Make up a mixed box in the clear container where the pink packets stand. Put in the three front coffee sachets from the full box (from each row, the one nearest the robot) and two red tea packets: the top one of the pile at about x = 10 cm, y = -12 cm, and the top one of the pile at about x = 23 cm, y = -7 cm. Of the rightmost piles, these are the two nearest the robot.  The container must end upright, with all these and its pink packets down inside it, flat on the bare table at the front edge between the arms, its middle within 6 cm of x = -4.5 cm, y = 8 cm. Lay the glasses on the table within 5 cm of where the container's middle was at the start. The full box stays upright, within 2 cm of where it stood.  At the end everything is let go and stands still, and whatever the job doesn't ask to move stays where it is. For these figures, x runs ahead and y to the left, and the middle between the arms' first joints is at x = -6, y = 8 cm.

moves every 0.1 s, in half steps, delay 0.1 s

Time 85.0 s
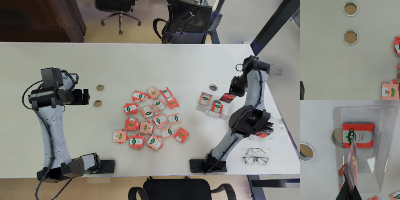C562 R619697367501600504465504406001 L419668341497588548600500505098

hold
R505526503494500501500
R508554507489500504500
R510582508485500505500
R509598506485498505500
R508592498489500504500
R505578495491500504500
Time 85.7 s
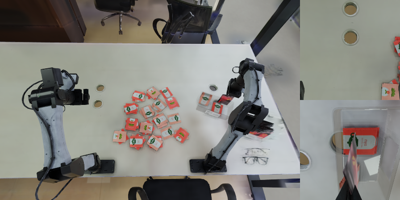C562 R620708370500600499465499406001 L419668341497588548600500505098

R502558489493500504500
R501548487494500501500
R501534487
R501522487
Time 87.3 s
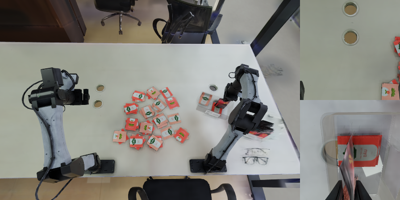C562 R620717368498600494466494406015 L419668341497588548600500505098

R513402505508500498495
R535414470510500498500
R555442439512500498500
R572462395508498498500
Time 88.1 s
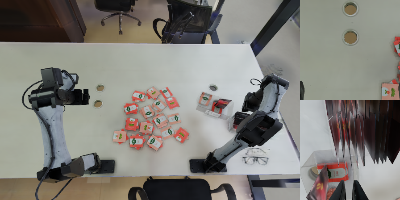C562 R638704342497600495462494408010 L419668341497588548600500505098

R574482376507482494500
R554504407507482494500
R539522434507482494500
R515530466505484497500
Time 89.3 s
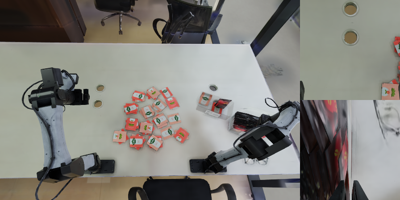C562 R651712319497600498469497405010 L419668341497588548600500505098

R501492504
R500496502
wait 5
R503508504
R505518503
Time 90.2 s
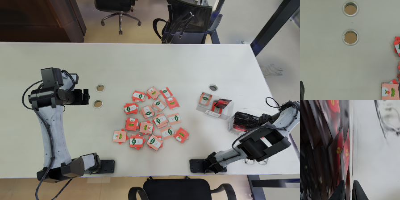C562 R652710319499600499469499405010 L419668341497588548600500505098

R502526502
R495530497
R495532497497500505500
R495532497497500505500
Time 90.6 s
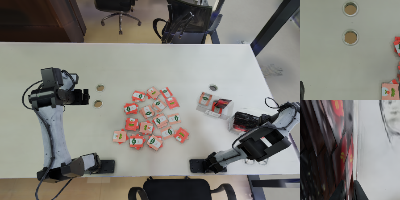C562 R653713320501600501469501405010 L419668341497588548600500505098

R495532497
R495536495497500507500
R495536495497500507500
R493536495497498505500
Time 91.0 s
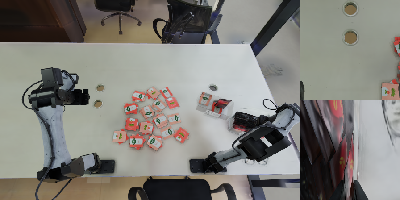C562 R653716320501600501469501405010 L419668341497588548600500505098

R492532493495498507500
R492530493495498507500
R492528493495498507500
R492528493493500508500
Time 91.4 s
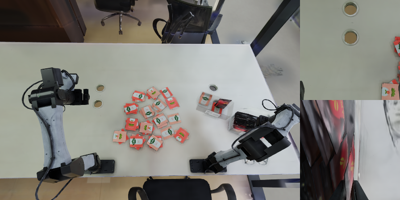C562 R653717320502600502469502405010 L419668341497588548600500505098

R492526493494500509500
R492526493494500509500
R493526495496500509495
R492526493495500507495
R492524491494500509495
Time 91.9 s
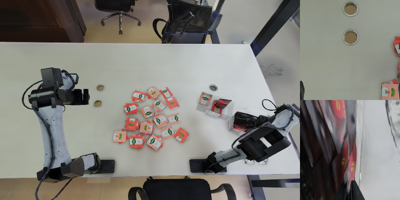C562 R653717321502600502469503405004 L419668341497588548600500505098

R492518493493500508500
R495516495495500507500
R495516495495500505500
R495514495495500505500
R495514495495500507507
R494514493495500505500
R495514495495500505500
R495514495495500505500
R495514495495500505500
R495514495495500505500
R494516493495500507500
R494514493495500505500
R500500498495500505500
R502488502495500505500
R508468507495500505500
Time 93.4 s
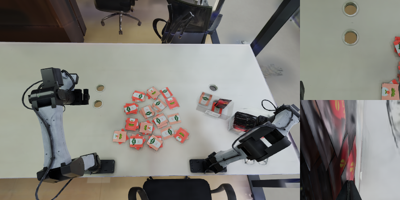C562 R653718321501600502469502405001 L419668341497588548600500505098

R508450509
R508438507
R514430507503500493500
R516442507504500489500
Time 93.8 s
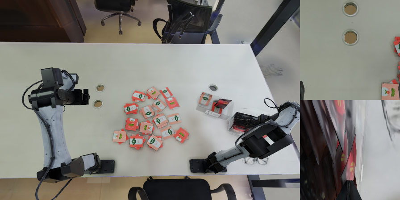C562 R652714321494600499469497405001 L419668341497588548600500505098

R518458506504500489500
R516468507504500489500
R516468507504500489500
R516468507504500489500
R516468507504500489500
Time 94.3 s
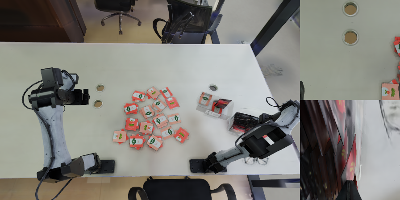C562 R652712321495600499469497405001 L419668341497588548600500505098

R513474503502500491500
R509482502501500494500
R506488501
R504492499
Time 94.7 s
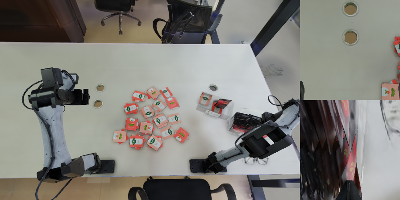C562 R654709321497600500469499405001 L419668341497588548600500505098

R502494500
R500494500
R500496500
hold
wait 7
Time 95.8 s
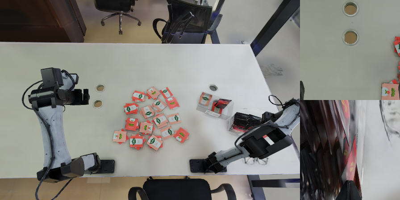C562 R654709321498600500469499405001 L419668341497588548600500505098

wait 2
R500476500
R500452498
R502432500504500497500
R502428500
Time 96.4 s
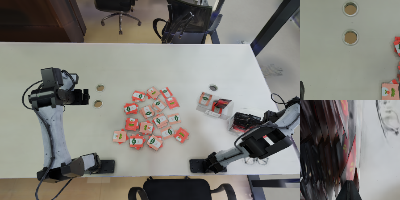C562 R654703321498600500469499405001 L419668341497588548600500505098

R490426492509500486500
R481424488515500476500
R461442508516500480500
R445466530512502489500
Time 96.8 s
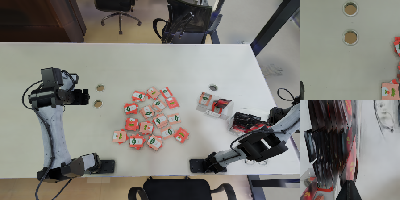C562 R653690320506600505469506405001 L419668341497588548600500505098

R424506573505502505500
R408528599501506514500
R399534613501510516500
R400534617501516516500
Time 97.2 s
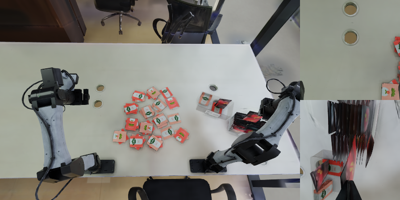C562 R638682332512598514475517405001 L419668341497588548600500505098

R404536618499518516500
R409530619499520515500
R434540602493520514500
R454554583484518514500
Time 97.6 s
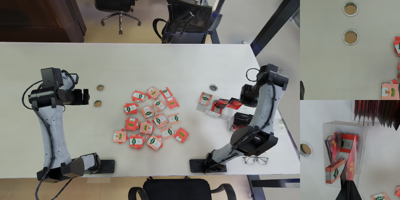C562 R622684349507599515474517405001 L419668341497588548600500505098

R483564553478516513500
R494564532476510511500
R499544515483508506500
R498530511489504504500
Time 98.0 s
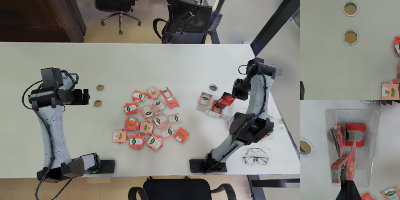C562 R617691360502600508467508406001 L419668341497588548600500505098

R497522507493502504500
R499524506492502502500
R499526504493502504500
R499526504493502504500
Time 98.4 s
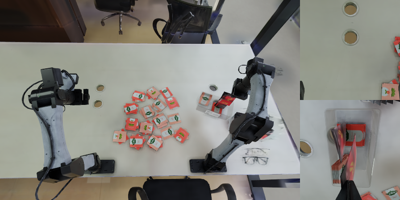C562 R617691360502600508466508406001 L419668341497588548600500505098

R498522502492500502500
R498518500494500501500
R498510500
R500506498
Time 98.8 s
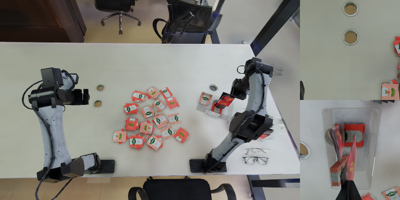C562 R617693361501600505466505406001 L419668341497588548600500505098

R499506496
R499506496
R499506496
hold
hold
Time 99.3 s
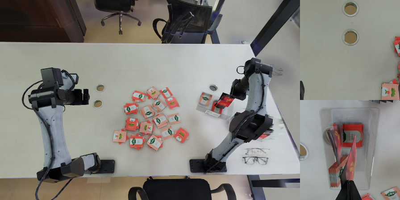C562 R617694361501600504466504406001 L419668341497588548600500505098

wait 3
R503526505
R506554511
R506574511
R506578507502500500500
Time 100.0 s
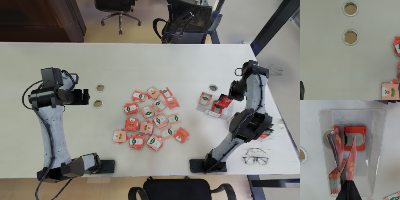C562 R618701362501600504466504406001 L419668341497588548600500505098

R505566503
R504552499
R504530501
R504520499
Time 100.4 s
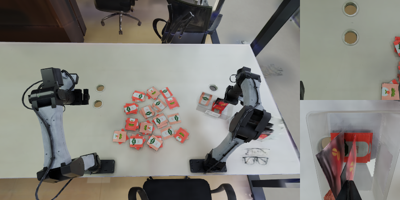C562 R618713363501600503466503406001 L419668341497588548600500505098

R504506499
hold
R504498499
R504498499
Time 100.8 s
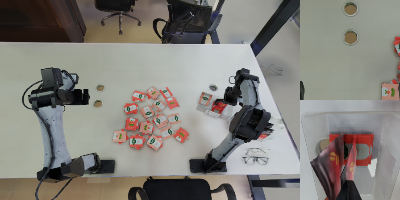C562 R618716363501600503466504406001 L419668341497588548600500505098

R504498499502500500514
R502498502502500500514
R500494502502500500508
R500494502
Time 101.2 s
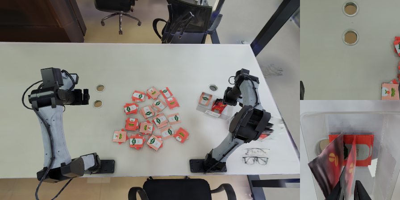C562 R618717363501600504466504406014 L419668341497588548600500505098

R500494502
R500494502
R500494502
R500494502
R500494502
R500494502
R500494502
R500494502
R500494502
R500494502
R500496502
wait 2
R501480504
R504460507
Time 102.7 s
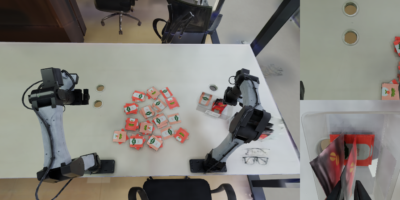C562 R618716363501600504466505406014 L419668341497588548600500505098

R509432502500498500495
R511420492500498500495
R527442455
R545466423498498500500
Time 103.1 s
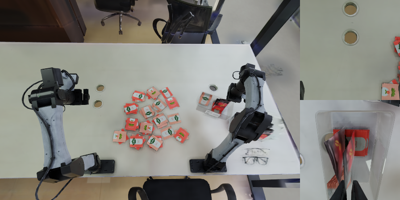C562 R619704362502600505466505406009 L419668341497588548600500505098

R557486382493496504500
R556504357489492504500
R551516356487488507500
R547518363487486507500
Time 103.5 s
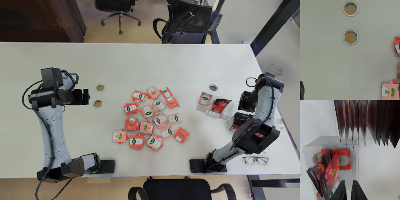C562 R628699346503600505464505407009 L419668341497588548600500505098

R531538397489486506500
R519558426491486506500
R506566460491488506500
R499560478493490506500
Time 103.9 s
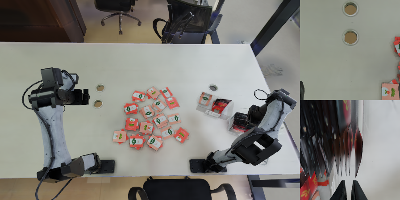C562 R636703327501600501466502406009 L419668341497588548600500505098

R497540486495494505500
R498524488495498505500
R498516490
R496516493
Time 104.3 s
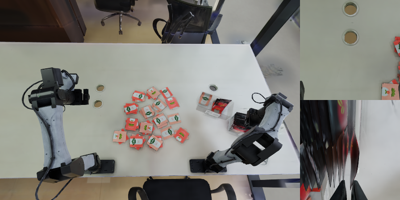C562 R636708326500600500469500405009 L419668341497588548600500505098

R496516493
R496516493
R497512495
R499508496
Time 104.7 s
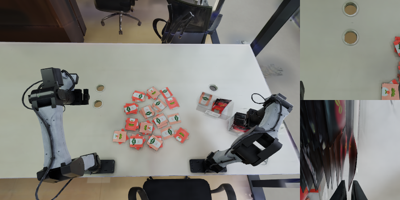C562 R635709325499600500469499405009 L419668341497588548600500505098

R500506498
R500506500
R500504500
hold
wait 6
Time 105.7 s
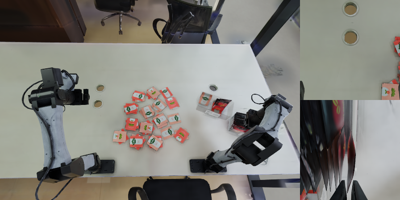C562 R635709325499600499469499405009 L419668341497588548600500505098

hold
hold
R495510497
R492518493
R492520493
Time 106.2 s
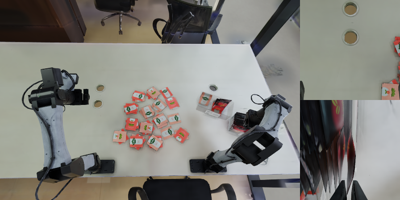C562 R635711324498600498469498405009 L419668341497588548600500505098

R495514497
R498504498
R498496498
R500492500
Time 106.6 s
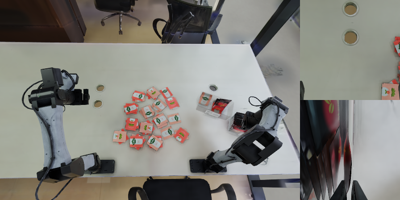C562 R634714324497600497469497405009 L419668341497588548600500505098

R500492502
R500492500
R500492500
R500492500
R500492502
R500494500
hold
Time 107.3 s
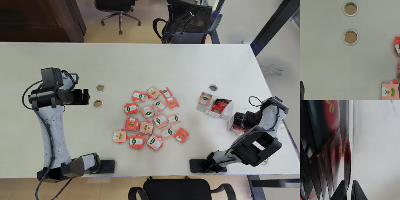C562 R634714324498600498469498405009 L419668341497588548600500505098

hold
hold
hold
R500508500
R500518500
